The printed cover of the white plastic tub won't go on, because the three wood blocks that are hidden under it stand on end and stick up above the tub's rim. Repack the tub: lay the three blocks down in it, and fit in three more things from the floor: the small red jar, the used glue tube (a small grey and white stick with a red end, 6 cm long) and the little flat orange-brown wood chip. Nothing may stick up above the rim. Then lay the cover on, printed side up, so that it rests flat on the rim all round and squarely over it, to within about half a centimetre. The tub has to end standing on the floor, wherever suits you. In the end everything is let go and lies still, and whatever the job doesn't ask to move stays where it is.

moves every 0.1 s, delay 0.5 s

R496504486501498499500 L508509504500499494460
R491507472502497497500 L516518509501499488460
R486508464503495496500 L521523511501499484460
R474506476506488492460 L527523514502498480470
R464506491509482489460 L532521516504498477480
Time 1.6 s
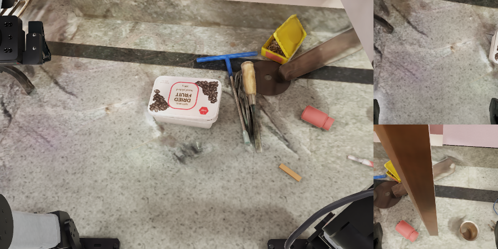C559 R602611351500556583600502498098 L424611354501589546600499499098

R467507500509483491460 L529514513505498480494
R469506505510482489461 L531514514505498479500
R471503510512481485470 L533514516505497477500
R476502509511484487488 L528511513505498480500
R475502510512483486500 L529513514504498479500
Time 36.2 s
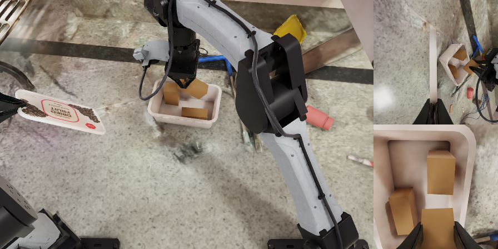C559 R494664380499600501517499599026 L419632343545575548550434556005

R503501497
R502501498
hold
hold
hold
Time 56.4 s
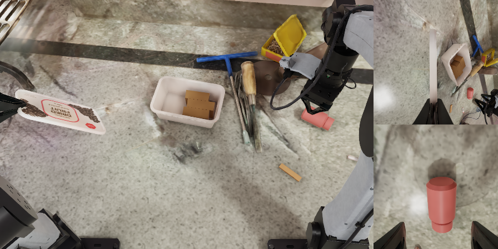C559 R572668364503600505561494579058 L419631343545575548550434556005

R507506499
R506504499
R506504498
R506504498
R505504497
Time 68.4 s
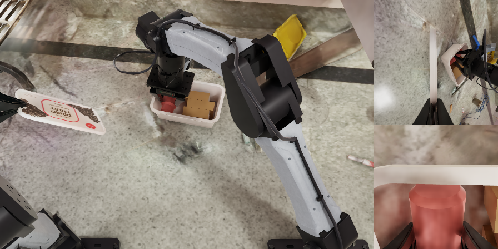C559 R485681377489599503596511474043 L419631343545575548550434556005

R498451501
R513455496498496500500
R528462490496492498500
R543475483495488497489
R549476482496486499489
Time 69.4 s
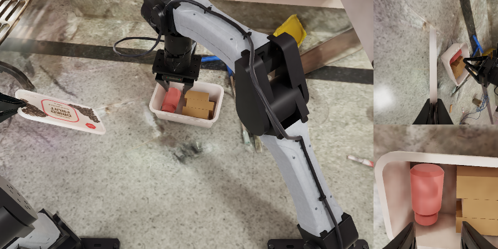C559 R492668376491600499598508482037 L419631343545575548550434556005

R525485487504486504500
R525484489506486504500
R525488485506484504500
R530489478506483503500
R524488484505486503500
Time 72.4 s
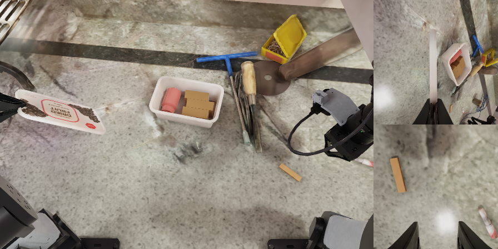C559 R573663331487598515578501562035 L419631343545575548550434556005

R530509514499478497500
R528510517498480496500
R525513517497483496500
R521512513497487497500
R515510510498491497500
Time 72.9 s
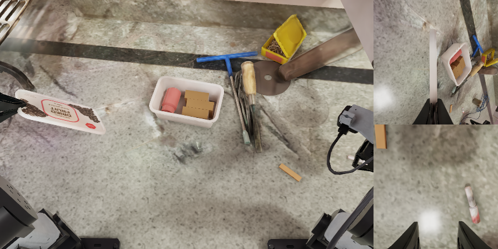C559 R588668326484598513562499579035 L419631343545575548550434556005

R510509508499494498500
R506509506499496499500
R504509505499497499500
R502509504498497500500
R501509503
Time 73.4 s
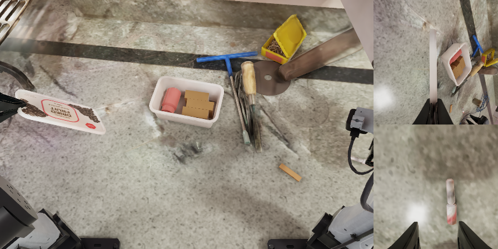C559 R596673331485599507546500589035 L419631343545575548550434556005

R500510501498498501500
R500510501
R498508500
R497507498498499502500
R495505497498499502500
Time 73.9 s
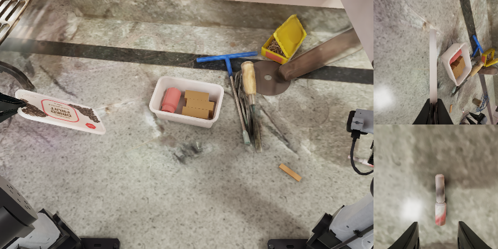C559 R598677333488599506542499591035 L419631343545575548550434556005

R495504497497499503500
R495504497497500503500
R495503497497500503500
R496502497498500502500
R496500498
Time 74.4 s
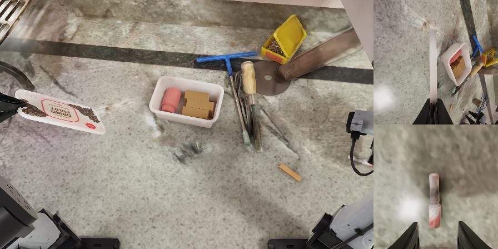C559 R600678334489599507541498591035 L419631343545575548550434556005

R497500498
R497500498
hold
hold
hold
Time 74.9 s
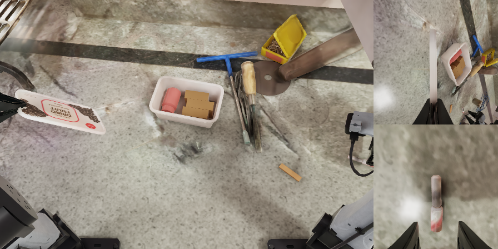C559 R599680334488599506541500591035 L419631343545575548550434556005

hold
R499502501
R497504503
R497507503
R497509503500502500500
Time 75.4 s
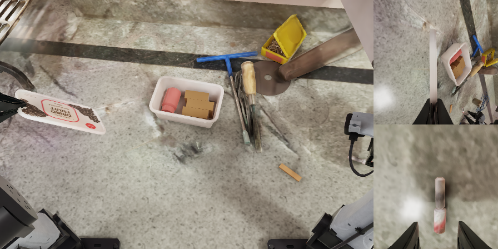C559 R598679333487599504540501592035 L419631343545575548550434556005

R500510503
R502510504
R503510504
R503510504
R503510504
R503510505
R503509504
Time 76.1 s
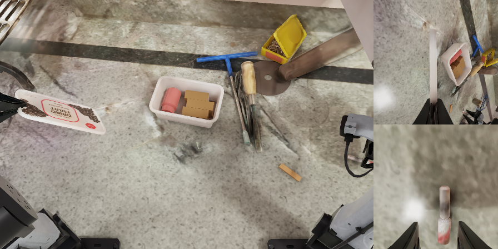C559 R596682333486599503541503591035 L419631343545575548550434556005

R503509504
R503510504
R503510504
R503510504
R500500500500500500500
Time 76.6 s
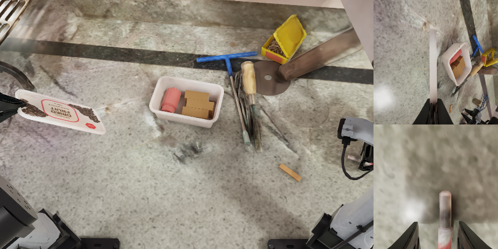C559 R596685333486599503541503591035 L419631343545575548550434556005

hold
R500499500
hold
R500499500500500500472
R500499500500500500472
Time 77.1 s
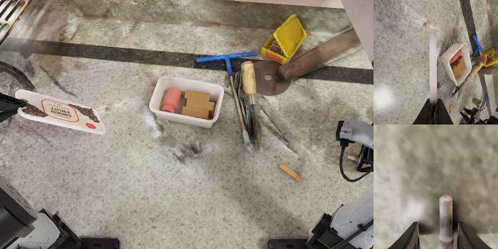C559 R596687333486599503541503591034 L419631343545575548550434556005

R500499500500500500487
hold
R501498501500500500495
R501498501500500500495
R501481501
R502464502
R503466503
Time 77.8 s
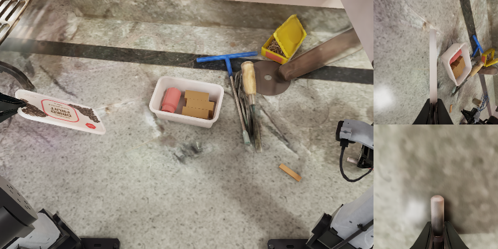C559 R596687333486599503541504591012 L419631343545575548550434556005

R502475502
R498488498
R498494498
R500495500
R502495502
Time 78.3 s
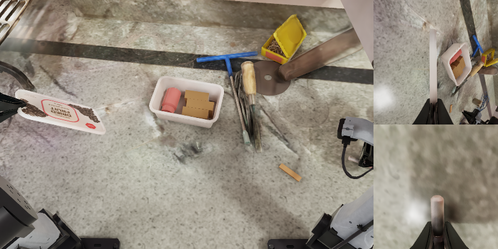C559 R596683333485599502541505591011 L419631343545575548550434556005

R502495502
R502495503
R502496503
R502498502
R502500501
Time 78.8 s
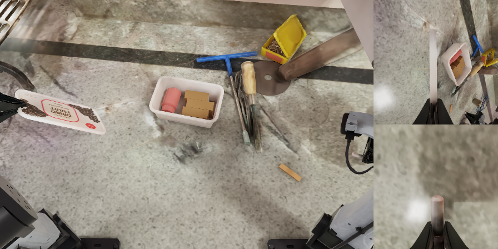C559 R596679332484599501541506591011 L419631343545575548550434556005

R501500501
hold
R487488489502500499490
R473476477503500499490
R456466480507501500490
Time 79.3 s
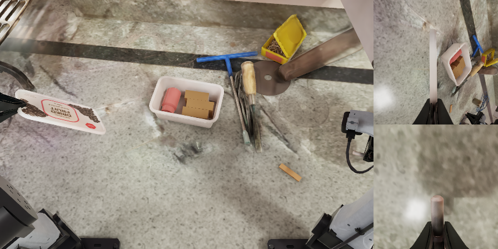C559 R596678333485599502541504591011 L419631343545575548550434556005

R444464489509501503490
R443476502507500507490
R446487508504501509490
R451494511501502510490
R455498516498502510490
R459499521496502509490
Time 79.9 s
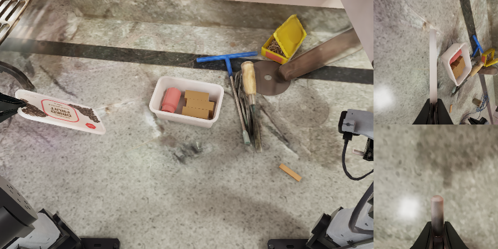C559 R590668330492599511540494592011 L419631343545575548550434556005

R462499527495502508490
R464502531494502506490
R463505531493502505490
R464506531493502504490
R464507531493502503490
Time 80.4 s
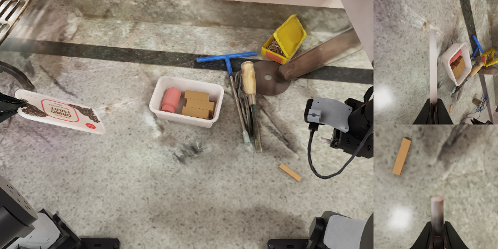C559 R570661334486598516534490593011 L419631343545575548550434556005

R465507530493502501490
R464508529493502500490
R464508527494502499490
R465509526494502499490
R466509525494502498490
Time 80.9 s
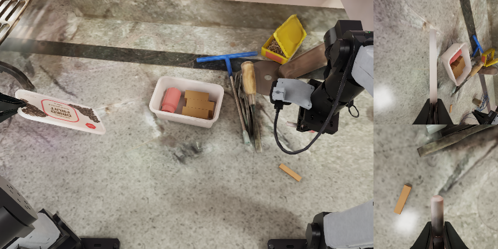C559 R555660345481598507530500595011 L419631343545575548550434556005

R466508525495502498490
R466507525496502497490
R466506525496502497490
R466507525498502497490
R466509525498502497490
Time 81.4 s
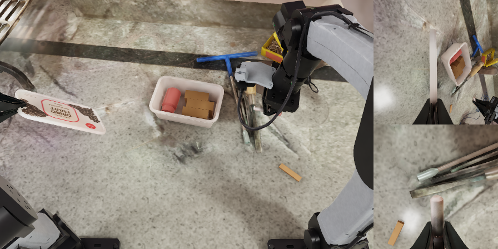C559 R539661356481598500527505596011 L419631343545575548550434556005

R467510524499501496490
R466513525500501496490
R465517524501501497490
R466520522501502497490
R473533518501502497490
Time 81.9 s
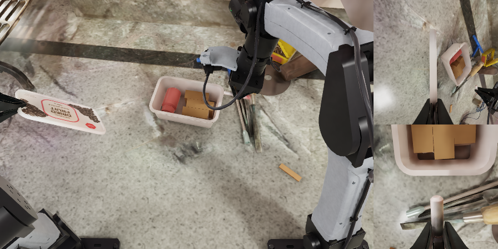C559 R523660367483599499526505597011 L419631343545575548550434556005

R481544515501502498490
R491545510
R496543509
R498536507
R498531506
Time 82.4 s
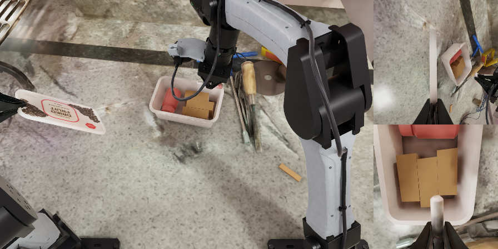C559 R507662376486599502524501597011 L419631343545575548550434556005

R499526505
R499523503
R500522502
R500521501
R501521500497501498514
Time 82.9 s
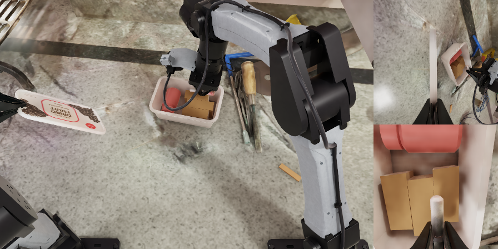C559 R505671377487599503525501597011 L419631343545575548550434556005

R501521500497501498513
R501519500498501498511
R501511500
R499490499
R498472499
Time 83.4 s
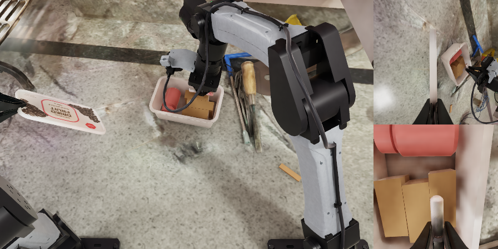C559 R504672378486599504525500597012 L419631343545575548550434556005

R501460495
R503450492501501500500
R516457481499504499500
R525462473499507499500
R533470466499509498500
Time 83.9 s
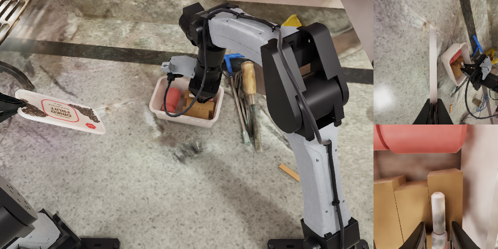C559 R505677377489599501526502596023 L419631343545575548550434556005

R526478474499507498500
R528484478500508498511
R530489477501508499511
R536490470501510498506
R526485482503508500500
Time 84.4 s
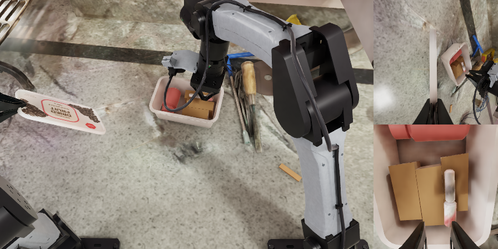C559 R508669372490600500529503596023 L419631343545575548550434556005

R523483485505508500500
R524485481505508500500
R532487471503509499500
R524485481504508499500
R524485483505508499500
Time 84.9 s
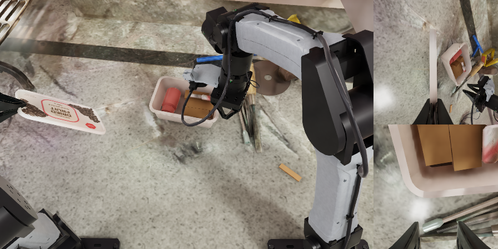C559 R520668360495600495539507592034 L419631343545575548550434556005

R525487479504508499500
R533489470502510498500
R525487479503508499500
R525493479503507499500
R526501476501508499500
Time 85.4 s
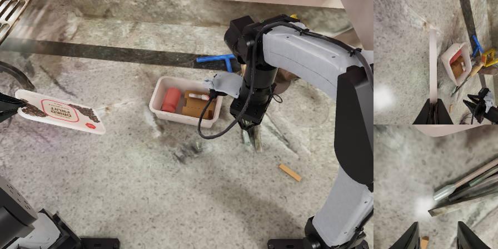C559 R530666351496600497548504588034 L419631343545575548550434556005

R532506470501509498500
R523501481502507499500
R519504484504506499500
R517509486504506500500
R519514482503506500500
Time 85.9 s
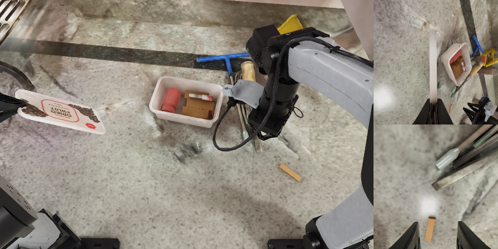C559 R540666342498600498556502582034 L419631343545575548550434556005

R517511487503505500500
R511505495504503500500
R507504499504501500500
R504505500504500500500
R504506500504500500500
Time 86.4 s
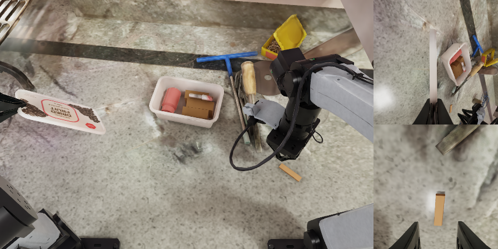C559 R549672332500600496565503576034 L419631343545575548550434556005

R503505501504500500500
R503504502504500500500
R503503502504500500500
R503504501503500500500
R503503501
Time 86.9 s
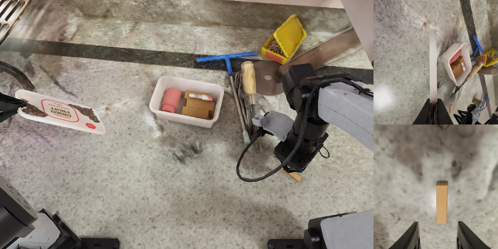C559 R553677329500600496569503573034 L419631343545575548550434556005

R503501501
R503499501
R503498501
R502497500
R502497500
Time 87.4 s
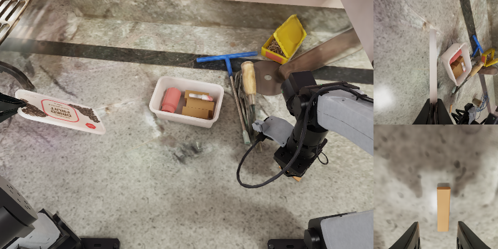C559 R553680328500600497569502572034 L419631343545575548550434556005

R502497500
R501497499
R501497499
R500498499
hold
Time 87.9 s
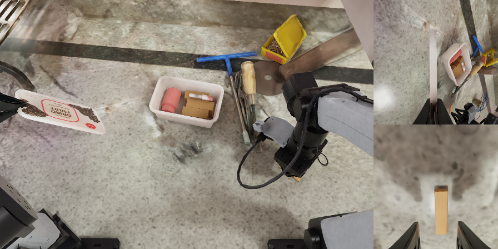C559 R553681329500600498569501572034 L419631343545575548550434556005

hold
hold
hold
hold
hold
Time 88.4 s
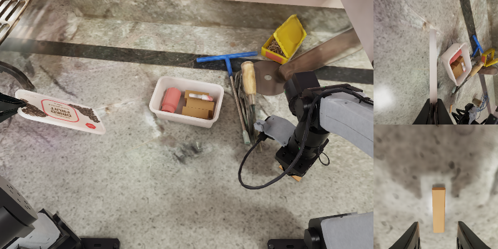C559 R554680329500600500569500573034 L419631343545575548550434556005

hold
R500503501
R500506502
R500508502
R500511503
R500512504
R500512504
R500512504
R500512504
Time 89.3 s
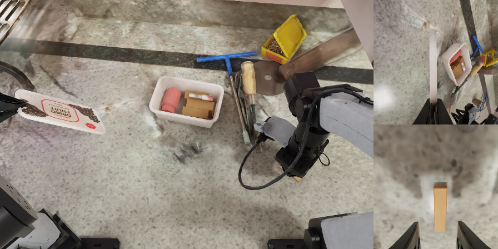C559 R554680328500600499569500573034 L419631343545575548550434556005

R500511503
R500511504
R500512504
R500512503
R500512503
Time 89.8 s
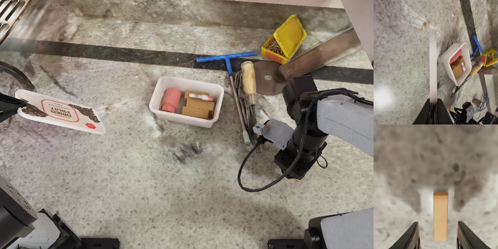C559 R554684328500600499569501573034 L419631343545575548550434556005

R500512503
R500512503
R500500500
hold
R500499500
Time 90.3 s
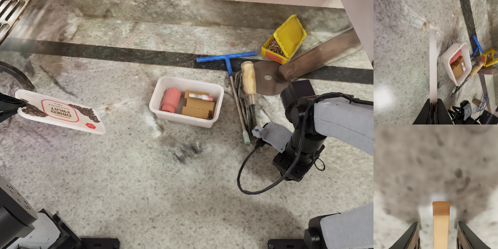C559 R554687329500600499569501573034 L419631343545575548550434556005

hold
R500499502501500500473
R500499502501500500473
R500499502501500500486
R500498502501500500495
R500498502
R500498502
R500482501
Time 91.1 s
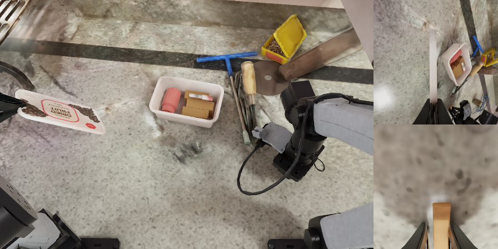C559 R554687329500600499569501573016 L419631343545575548550434556005

R499465501
R499467502
R499480500
R500496493496500500490
R500501493495500500490
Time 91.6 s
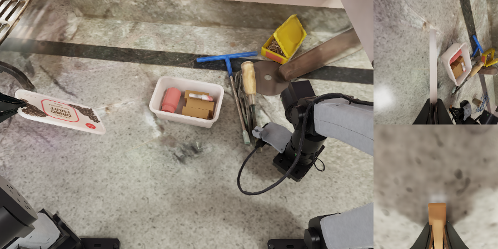C559 R554687328500600499569501573012 L419631343545575548550434556005

R500501496
hold
hold
hold
hold
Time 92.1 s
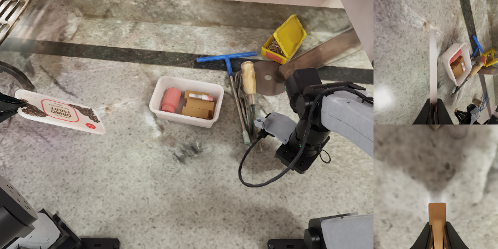C559 R554678330500600501569499573012 L419631343545575548550434556005

R500499503
R500499502
hold
hold
hold
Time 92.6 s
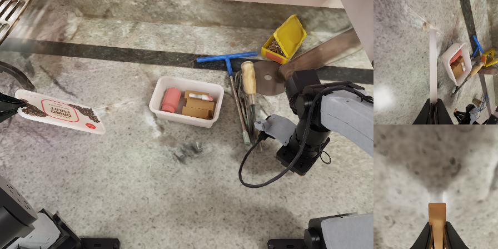C559 R554679328500600499569501573012 L419631343545575548550434556005

R494487506500498500490
R489474511500496500490
R484464516500495501490
R477468516499493501490
R473476513496493501490
R469481513494492501490
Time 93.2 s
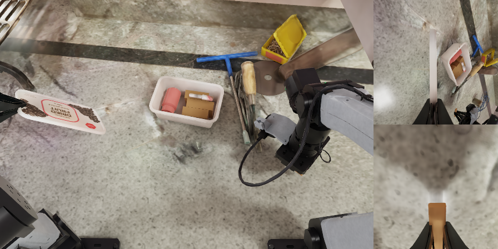C559 R554678329500600499569501572012 L419631343545575548550434556005

R477488508495495501490
R475492511496495501490
R471497513496495500490
R463498520496493500490
R471499515497495501490
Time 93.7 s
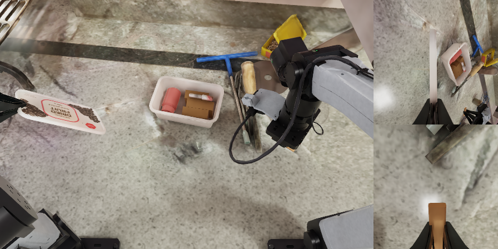C559 R546666339500600502561499579012 L419631343545575548550434556005

R473501515498495501490
R472502516497494500490
R464504523497492500490
R470505516498493500490
R472502515498494500490
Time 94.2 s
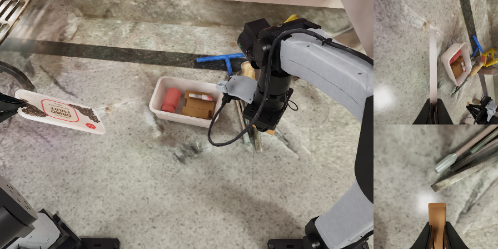C559 R535663347501600498552501585012 L419631343545575548550434556005

R471499516498493500490
R464497523499491501490
R472501514499492500490
R473504511498492500490
R472504513498491500490
